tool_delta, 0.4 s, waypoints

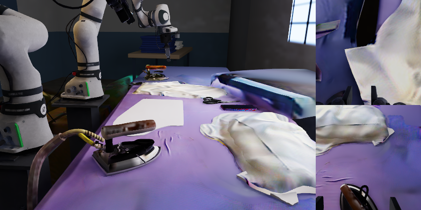R -73 -7 729, 48 87 -6, -8 -3 -100, 89. L 73 222 1859, 15 99 0, -5 1 -100, 30. Camera 390, 0 28 96, 100 0 0

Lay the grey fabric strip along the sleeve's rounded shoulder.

L514364581499487498500
